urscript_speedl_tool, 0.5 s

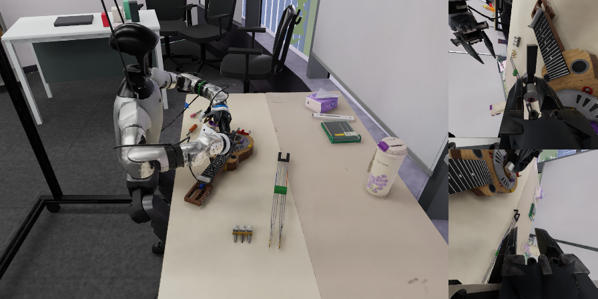R 42 590 843, 53 46 71, 36 -88 30, 29. L 6 648 967, 18 42 -89, -28 89 37, 20. Camera 768, 0 59 81, 100 0 0

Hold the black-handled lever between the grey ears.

speedl(in_tool([0.098, -0.006, 0.032, 0.36, 0.26, -0.52]), a=5) # right
rq_move(161) # right
speedl(in_tool([-0.001, 0.001, 0.000, -0.01, -0.01, 0.00]), a=5) # left
rq_move(242) # left
